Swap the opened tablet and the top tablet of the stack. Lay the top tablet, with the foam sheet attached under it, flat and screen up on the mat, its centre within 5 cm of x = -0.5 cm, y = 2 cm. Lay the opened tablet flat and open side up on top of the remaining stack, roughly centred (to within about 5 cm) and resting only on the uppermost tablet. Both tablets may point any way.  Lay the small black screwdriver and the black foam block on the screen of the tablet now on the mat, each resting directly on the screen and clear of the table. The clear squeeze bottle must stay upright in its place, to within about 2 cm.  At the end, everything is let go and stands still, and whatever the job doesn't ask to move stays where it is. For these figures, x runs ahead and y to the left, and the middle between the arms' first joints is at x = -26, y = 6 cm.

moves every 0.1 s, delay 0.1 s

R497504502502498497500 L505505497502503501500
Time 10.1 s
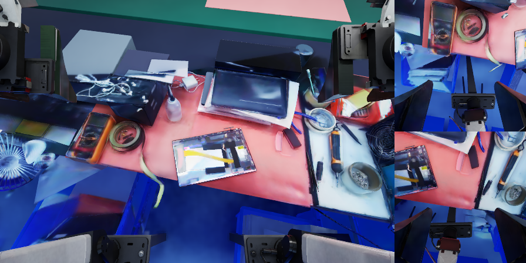C562 R569566304503589545600497499087 L430564304502589546600499497087

R494508505503495493500 L511510494503506503500
R488516509507490486489 L525521486508513507493
R484517513512487479489 L536524481514519511493
R485516517517485474486 L542528478520523514490
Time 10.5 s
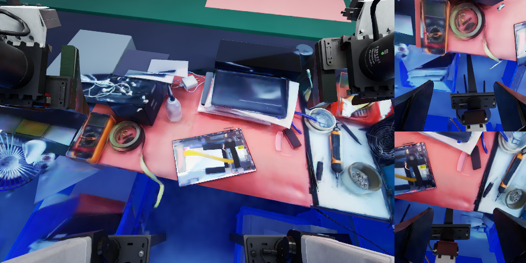C562 R565573305505590543599492507080 L436572300505590544599500489083

R488513523521485472492 L542527482524524515494
R491512528522485471488 L542530487525524515491
R491512530522486471492 L542531490525523515494
R490510531523486471488 L542531491525521514490
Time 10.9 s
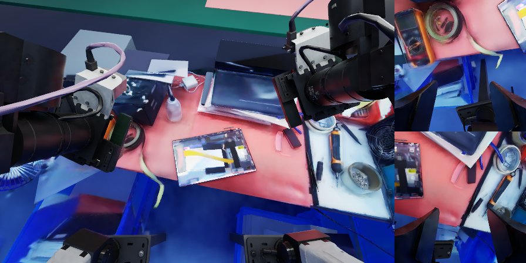C562 R557584307514582555591467526065 L453587288510583555588518457072

R489508531524486472492 L542530490525518513493
R489505530525486472488 L542529490525516511491
R488503531525486473492 L543529489526515509494
R486502530525485473488 L543529489526515507491
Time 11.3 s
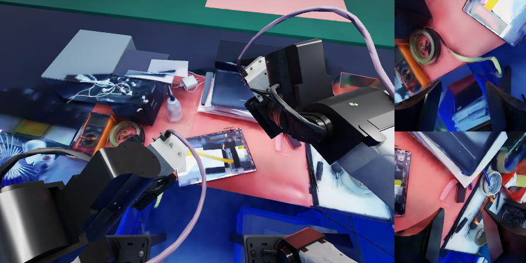C562 R551595313522569569572441537051 L469602279518575564563541434060

R484500530525485474492 L545529488525515506494
R483500530525485474488 L543530490524515505492
R481500530525485475492 L541532491523515505495
R483506527524485475491 L529529497520514502500
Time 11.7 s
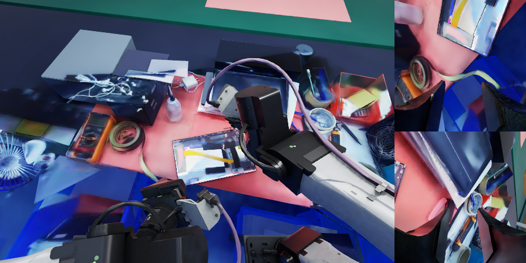C562 R546604319521552583545420539037 L483617271527565571535562430050

R484509524524485475495 L521524503518514500500
R489507519523486479500 L514514507515510497500
R491502516523488483500 L512507506512508497500
R493491513522491489500 L512497505509505496500
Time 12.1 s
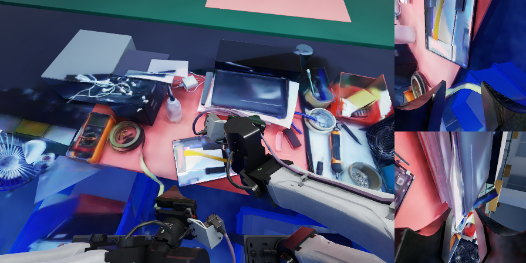C562 R543617323517538591514408536030 L487629270533558574520572434049

R493485512520493494500 L510493504507503496500
R494478510517495498500 L506492504505501497500
R495478507513497501500 L501494503505500499500
R496482504510498502500 L499496503504499500500
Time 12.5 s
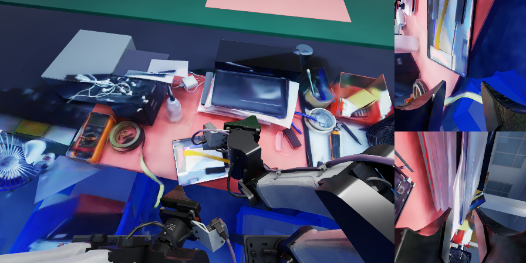C562 R542618326514526596503403526030 L490629270539555574520574435049

R497488502506498502500 L498497503504499500500
R498493501504499501500 L497498502503499500500
R498496500503499501500 L498498501
R498497500
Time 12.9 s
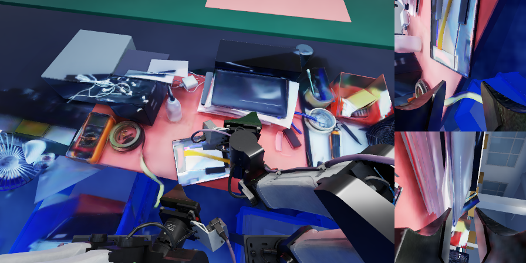C562 R541615326513521597504402520030 L489628271539552576520576438049

R499499500
hold
hold
hold
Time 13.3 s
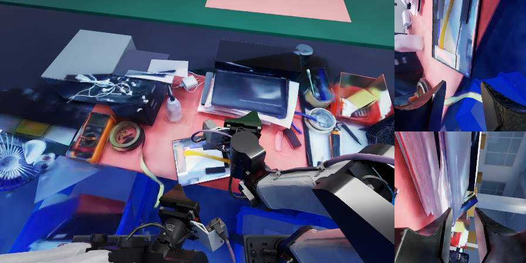C562 R541614326513519597505402518030 L489628271538552577520576439049

hold
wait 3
R500516500495500497500 L500510500500500507500
R500530500491500494500 L500519500500500515500
R503527514493503496500 L500527500500500521500
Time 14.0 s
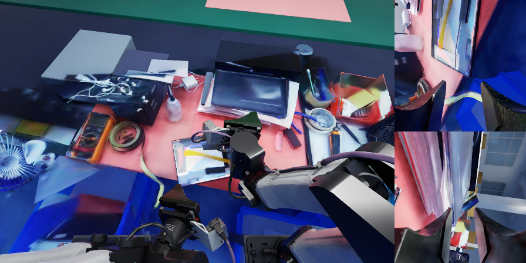C562 R542617326513521597503402521030 L489630271536553577517577439049

R505512529498506499500 L504526500500500521500
R504494537504507502500 L505514512500493512500
R505488537506507503500 L504505524500486505500
R505492522503504502500 L502499528500484500500
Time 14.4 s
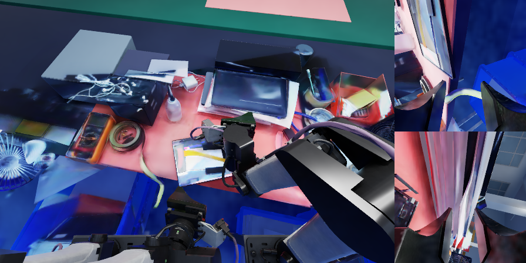C562 R542623333517525595501403526030 L488638272521560577501579439049

R504496512502503501500 L501499526500485499500
R502496507 L501500515500492500500
R501496507 L501501508500495500500
R502495507 L500501504
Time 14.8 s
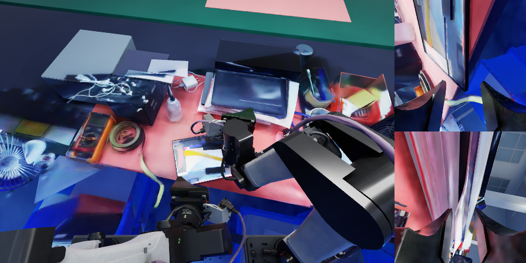C562 R542623335518525595502403525030 L488638279511559580509579440049

R501494507 L501501504
R502495506501501501469 L501501504
R502497503500501500469 L501501504
R502500501500501500486 L501500503
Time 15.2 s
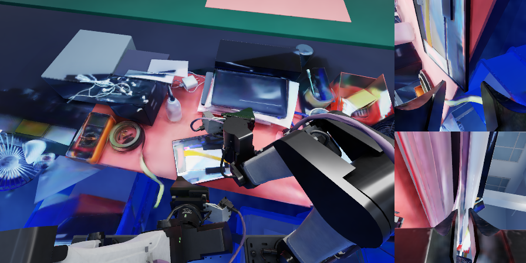C562 R542622337519523595503403523012 L488638279510559580509579440049

R502500501500501500490
R502500501500501500490
R502500501500501500490
L499501500500500500460
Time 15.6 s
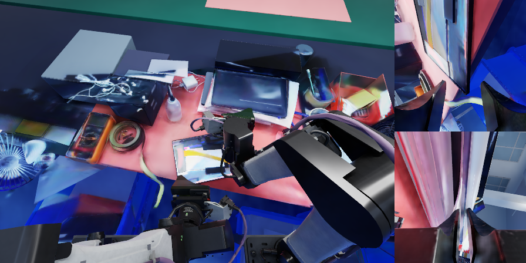C562 R542622337519523595503403523010 L488638280510559580510579440049

L499500500500500500460
L499500500500500500468
L499501499499500500484
L499501499499500500484
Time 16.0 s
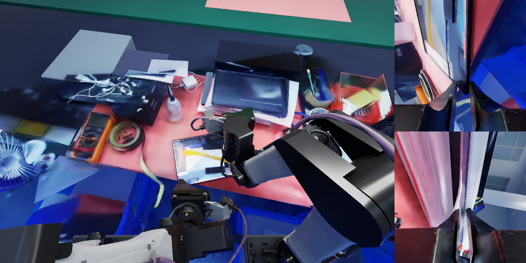C562 R543622337519523595504403523010 L488638280510559580510579440017

L499501499499500500484
L501501492499505500490
L503501485499508500490
L503501484499509500490
L502502481499510500490
L502504480497511501490
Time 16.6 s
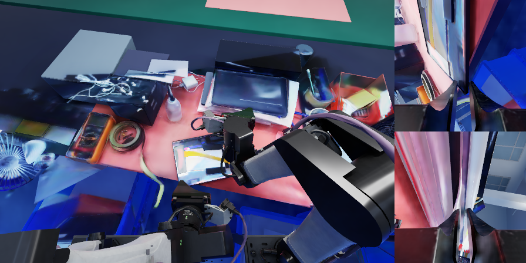C562 R543622337519523595504403523010 L489637278512557581509581442016

L502505480497511501490
L501506483496510501490
L501506484495509501490
L501507483495510501490
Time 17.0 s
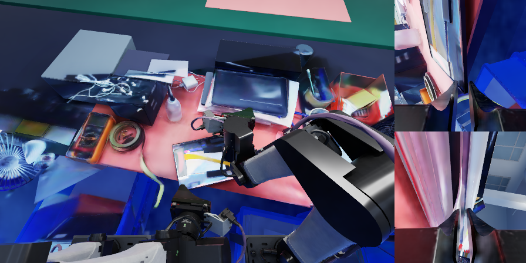C562 R543622337519523595504403523010 L490636275517556581506582443015

L502507482495510502490
L501508483494509502490
L501508485494509502490
L500508485494508502490
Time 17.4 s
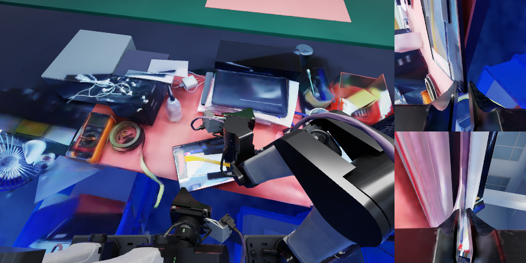C562 R543622337519523595504403523010 L490636273521555581504582443014

L499509486494508502490
L499509488494507503490
L498509489494506503490
L498509489494506503490
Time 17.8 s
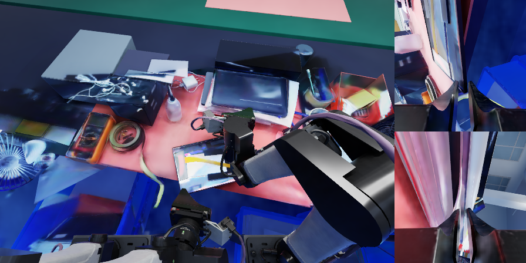C562 R543622337519523595504403523010 L491635272522555581503582443014

L498509489494506503490
L498508491494505503490
L499508493494504503490
L500508494495503502490
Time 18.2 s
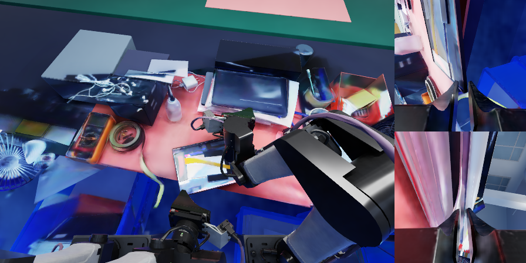C562 R543622337519523595504403523010 L491635271524555580502582443014

L500508494495503502490
L500508495495503502490
L500507496496502502490
L500506496496501501490
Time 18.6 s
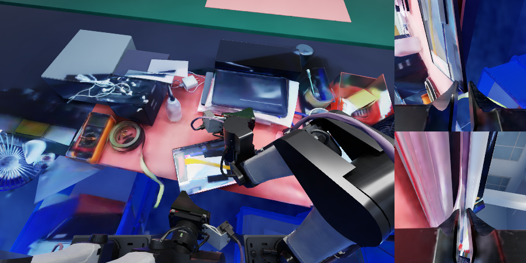C562 R543622337519523595504403523010 L491636271525556579500581442014

L500505497497501500490
L500504497
L500504498
L500503498
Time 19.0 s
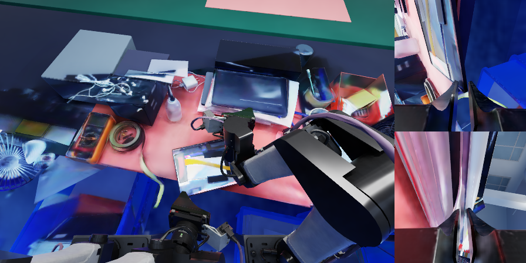C562 R543622337519523595504403523010 L491637270525558578498581441014

L500503499
L500503499
R498501491499498499490 L500502499
R496501483498496499490 L500502499
R495502476497495498490 L500502499499499499520
R496503469496494498490 L500502499499499499520
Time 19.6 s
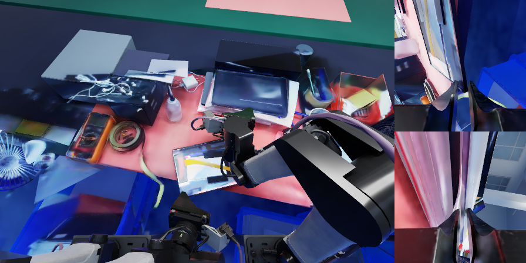C562 R543622336519523595504403523010 L491637270526559577497580440015

R494502470496494498490 L499499502501498499540
R493502473497493497490 L499493507505496498535
R493501479498494497490 L506490513507496496525
R494501482498494497490 L514487519509495494507
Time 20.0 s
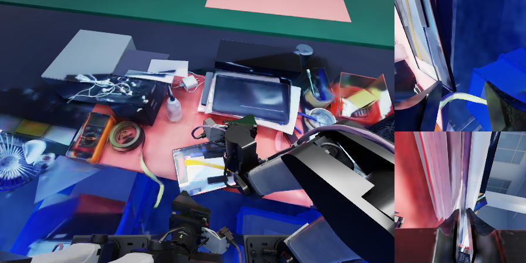C562 R543622330517525595503403525010 L491641267527565571495574433063

R494500486498495498514 L522486523509495491500
R494500487498495498512 L527486525509495490500
R498500504500499499527 L525484527509493491500
R501497521504502502517 L522483528509492492500
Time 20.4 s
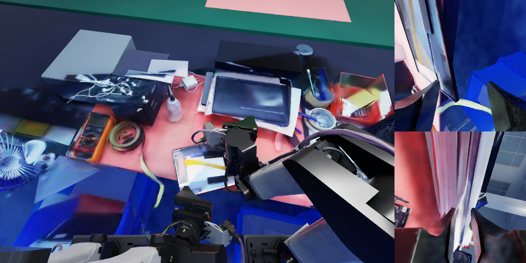C562 R543624328516527595500404528025 L493642270527564572501574433067

R503496536506506504510 L516483529509490494500
R501496528506504504500 L512484524509492496500
R498493514505501503500 L510485518509495497500
R495493501504498503492 L508485514509496497488
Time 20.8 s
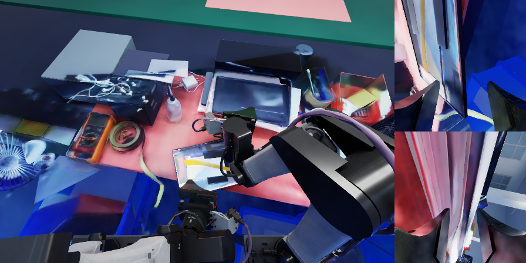C562 R544625337522526594502404526037 L496641275525563574508575434067

R494493498504497503492 L507485513509497498488
R494493497504497503485 L506486513509496498480
R493494496503497503490 L506486513509496498487
R493489495502497502485 L506487511508497498492
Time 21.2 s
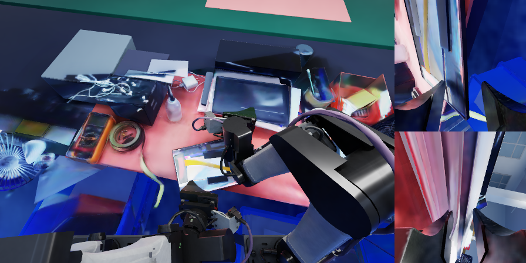C562 R544624337523525594502403525024 L497640276525561575508576435047

R494486495501497502490 L504490508506498498500
R495482494501497502487 L500491506505498499500
R496480494501497502488 L498494505504498500500
R495478496500497501490 L498496503502498500500
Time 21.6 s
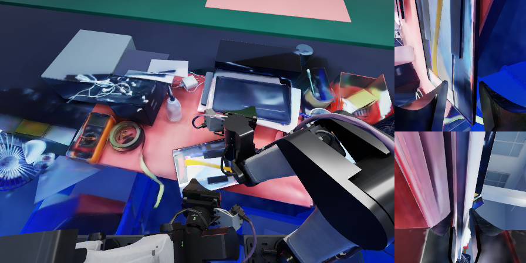C562 R544619337523522595503402522014 L499638278525557578511578439043

R495481497497496500494 L499498501
R495480499496496500490
R495479500497496500491
R494482500498496500492 L498501499
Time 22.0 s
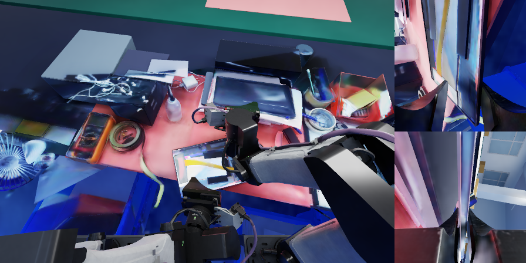C562 R545613337523523595504403522008 L499637278525556579512579440043

R494480500500495501492 L499501499
R493478500501495501492 L499501499
R493476500502495501492
R493476501503495501493 L499501499
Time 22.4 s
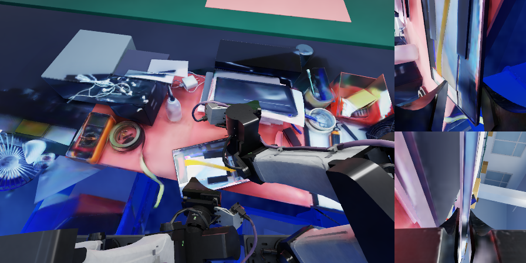C562 R545611337523526594503403526008 L499637278525556579512579440043

R492475502503495501493 L498501499
R492473502504495501493 L498501499
R492471503505496502493
R492472503506496502493
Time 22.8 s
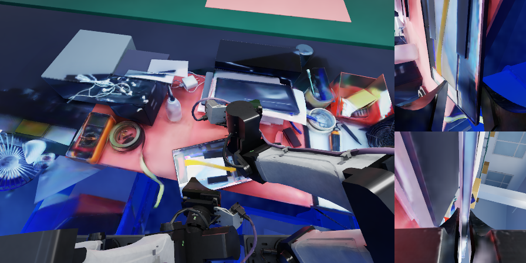C562 R545610336523528593502404528008 L498637278524556579512579440043

R492473503506496502493
R492474503507496503493
R492474503507496503493
R492475503507496503493
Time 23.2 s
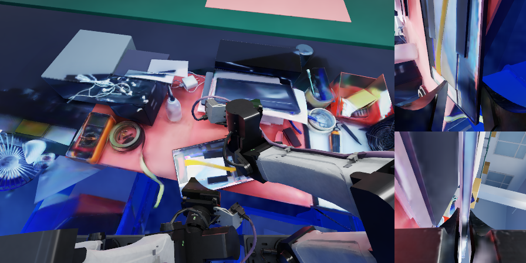C562 R545609336523529593502404530008 L498638278524556579511579440043

R492475503507496503493
R492476504508496503493
R492478505508497504493
R494480505508498504493
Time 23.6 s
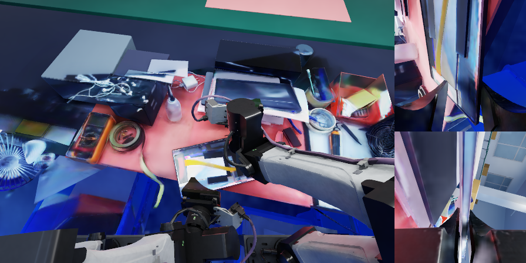C562 R545608336522530593500405531008 L498638278524556579512579440043

R496483505508499504493
R498485505507500504493
R498488504506500503493
R498489504505500503493
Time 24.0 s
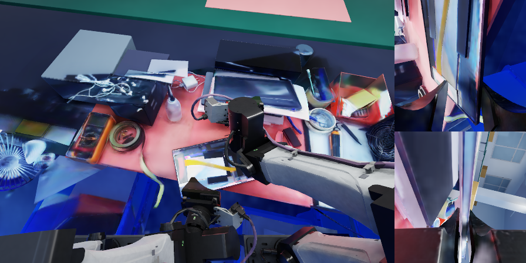C562 R544606336520528594501404528008 L498637278524556579512579440043

R499491503504500502493
R499493502503500502493
R499496502
R499498501
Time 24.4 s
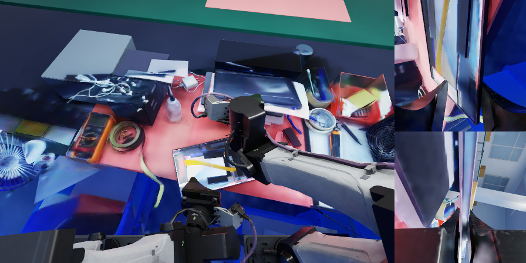C562 R544604337520525595503403525008 L498637278524556579512579440043

hold
hold
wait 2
R511493497500502500493 L500503500500500500492
R523484494500504500493 L500505500500500500492
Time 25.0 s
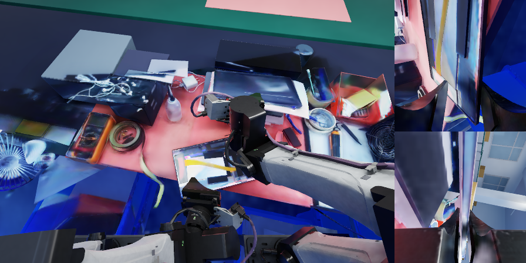C562 R543603337519524595503403524008 L498637278524556579512579440042

R532478491499505500493 L500494501501500500479
R540479489497507498493 L499482503502500501483
R539486488494506497493 L499470504502499500477
R536492488491505496493 L499464505501499501481
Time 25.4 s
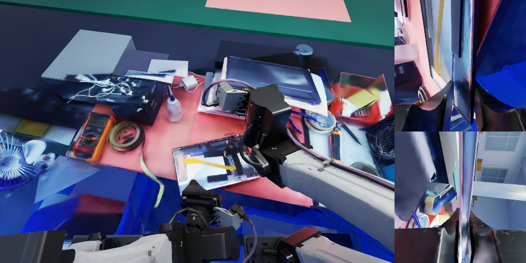C562 R553591335525517595509402516008 L498635278525557578511579439025

R533494489490503496493 L498463511501499501483
R532493489490503496493 L496465516500499501488
R532491490491503497493 L495465518499499501486
R532490491491503497493 L494466519498499502489
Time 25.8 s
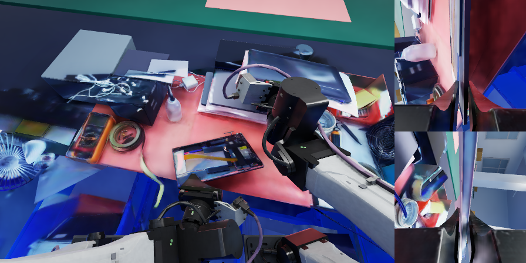C562 R565583332531518593509402516008 L498622282526554580513580442010

R532490491492503497493 L496468512497500503492
R531489491492502498493 L498466505498501504494
R529491491492502498493 L500470503501501503495
R524492493492501498493 L502476504503500501495
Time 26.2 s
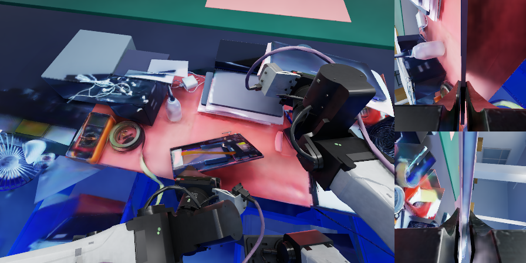C562 R577576329538519591510402516008 L496615284524559577511577438006

R518495495492500499493 L504481506504499499495
R509502498493498499493 L506482507505499498495
R507504498493498499493 L506482507505499498495
R507504499494498499493 L506483507505499497495
